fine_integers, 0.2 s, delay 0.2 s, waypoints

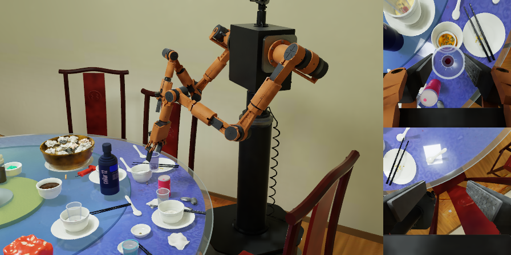R 377 -395 203, 26 2 -96, 3 -100 -1, 72. L 523 9 139, 19 -29 -94, -82 -57 1, 52. Camera 932 1685 909, -31 -88 -34, -94 34 0
37720,-39530,20292,-30986,-374,-4159,7224,52257,868,13943,26034,-13615,4555,5170

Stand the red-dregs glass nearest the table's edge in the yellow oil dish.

37700,-39475,20284,-30978,-380,-4147,7224,53031,62,13943,26060,-13537,4671,4596
